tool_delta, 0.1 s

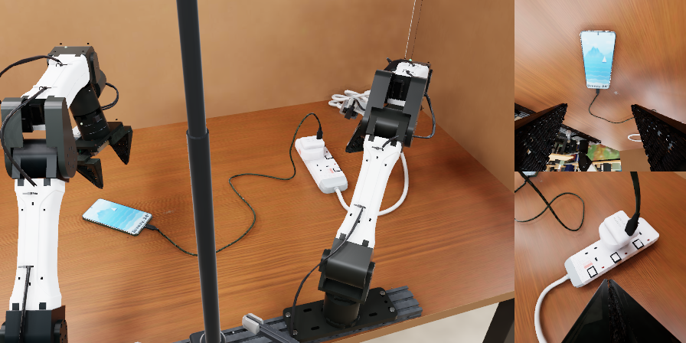R 226 744 1071, -63 76 13, 30 9 95, 0. L -309 686 907, 21 97 -10, 37 1 93, 88. Camera 820, 0 61 80, 100 0 0

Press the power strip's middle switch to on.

R518506478493504494500 L500500500500500500501
